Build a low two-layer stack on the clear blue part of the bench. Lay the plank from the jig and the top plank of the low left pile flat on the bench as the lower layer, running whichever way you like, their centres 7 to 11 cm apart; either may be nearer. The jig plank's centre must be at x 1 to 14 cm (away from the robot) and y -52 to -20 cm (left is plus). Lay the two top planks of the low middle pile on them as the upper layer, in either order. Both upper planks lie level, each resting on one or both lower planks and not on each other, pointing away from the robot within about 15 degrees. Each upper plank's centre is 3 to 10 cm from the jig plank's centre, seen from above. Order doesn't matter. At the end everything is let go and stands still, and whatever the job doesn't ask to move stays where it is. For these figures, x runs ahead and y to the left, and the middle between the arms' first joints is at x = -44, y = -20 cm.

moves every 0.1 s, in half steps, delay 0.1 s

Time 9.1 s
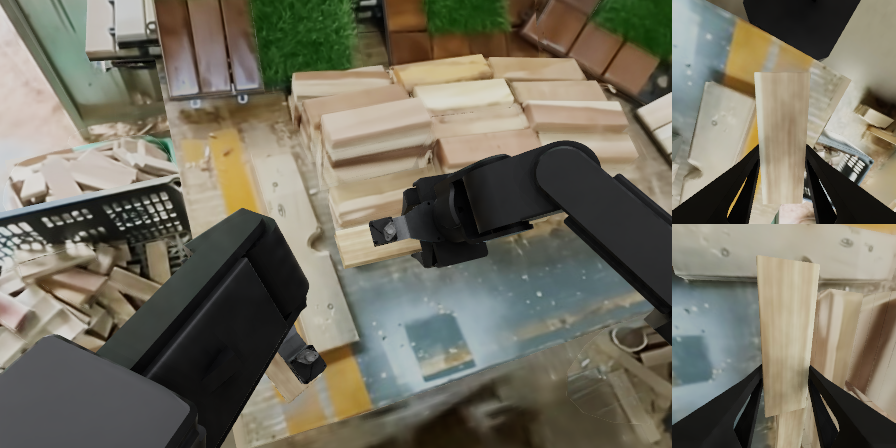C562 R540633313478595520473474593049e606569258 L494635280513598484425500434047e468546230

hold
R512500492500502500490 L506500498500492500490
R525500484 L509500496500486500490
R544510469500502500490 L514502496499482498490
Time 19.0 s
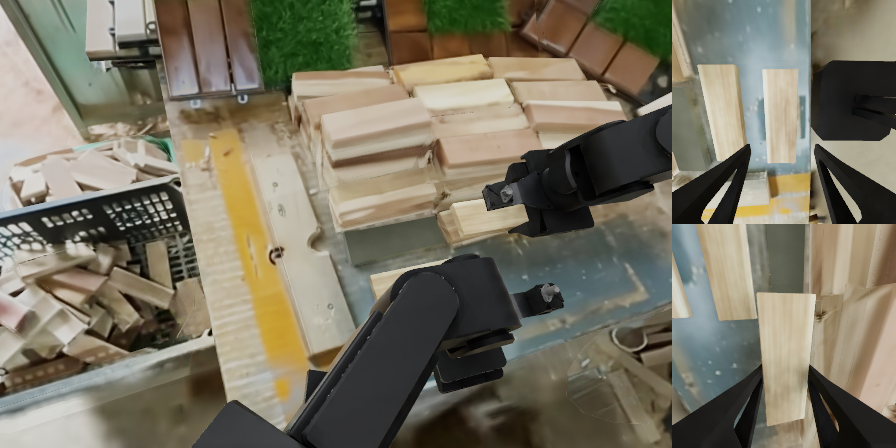C562 R575631323483597516479480596048e625560260 L547632279519598505524500403071e481573226

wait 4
R489502490500508500490 L474494493
R481504481500516500490 L448486486
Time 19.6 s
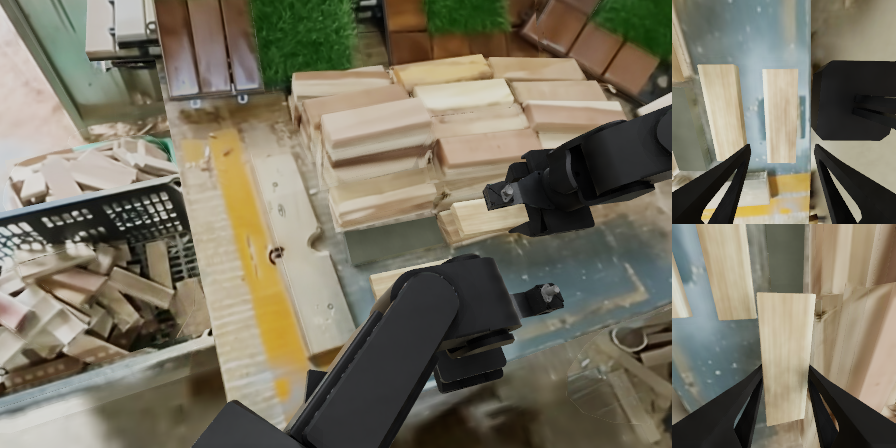C562 R574631322485597517483481597048e626563259 L545631278520598504524499403071e479573225

R469508475499520503490 L424484482
R469506475499524503490 L421482482
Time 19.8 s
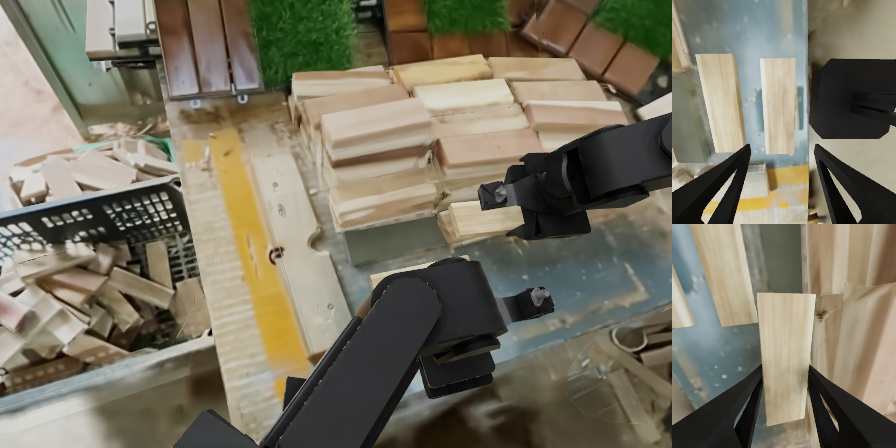C562 R574632320487598517489481598048e627566258 L539631277519598504524500403071e474572223

R463500479501522504490 L439480483e441472479
R461498480502522506490 L441482483e444468479
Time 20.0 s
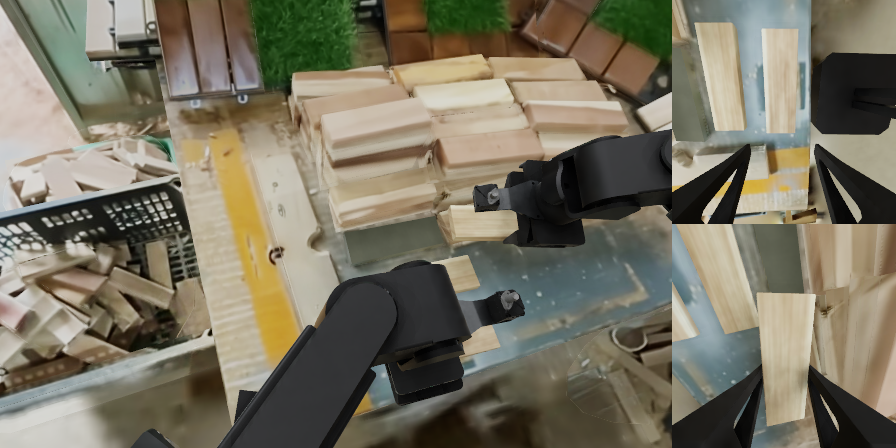C562 R573632319489598519500481598048e628571255 L533629275521598504525499403071e468570220

R459498477502522503490 L430482484
R451500472501518504490 L433484481
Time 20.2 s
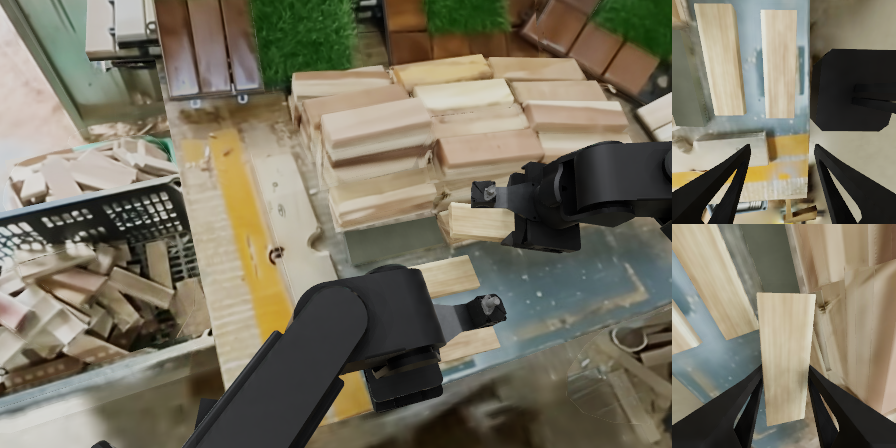C562 R573632318491597521510480597048e628575253 L526627274519598504524500403071e463567218

R444500469501518504490 L433484481
R449498473501522504490 L434482483
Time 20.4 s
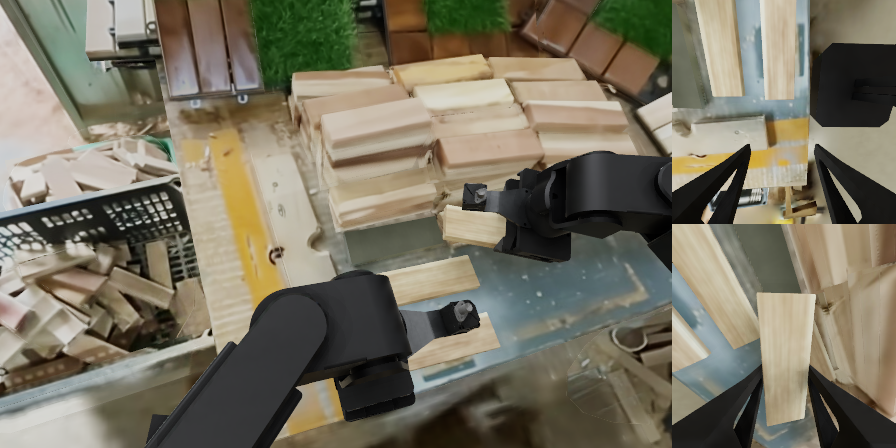C562 R571633315493597522518480596048e627579250 L519626271519598504524499403071e458566215

R449498473502520506490 L436482486e454466473
R452498474501520504490 L434482486e454464473
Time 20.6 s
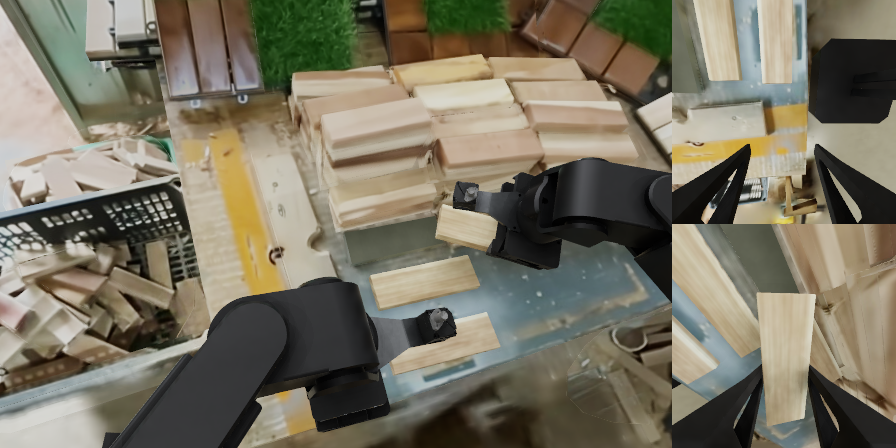C562 R568633314494597523528480594048e626583248 L513625270520598504525499403071e453563212

R452498474499522503490 L427484483
R453498476502520503490 L435490480
